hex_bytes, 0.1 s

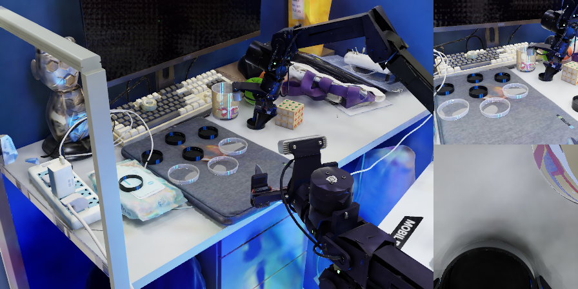R 113 712 1336, -29 96 -2, -2 2 100, 54. L 116 527 816, -30 -1 95, 95 1 30, 88. Camera 725, 0 51 86, 100 0 0

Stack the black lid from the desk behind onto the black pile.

7FE7F680D80080080073C800800800800800800000
